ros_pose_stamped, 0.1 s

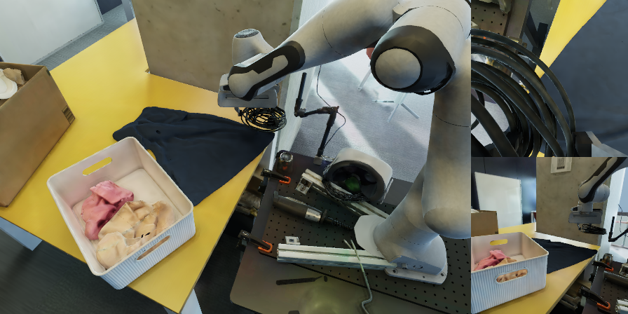R 554 -224 183, -5 1 -100, 95 30 -4, 39. Camera 312 503 841, 24 -60 -76, -93 -37 0
pose: {position: {x: 0.5542, y: -0.2238, z: 0.1830}, orientation: {x: -0.594, y: -0.804, z: 0.009, w: 0.024}}
gripper: {position: 0.0387}

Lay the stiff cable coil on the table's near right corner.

pose: {position: {x: 0.6086, y: -0.3160, z: 0.1562}, orientation: {x: -0.562, y: -0.826, z: 0.029, w: 0.013}}
gripper: {position: 0.0287}
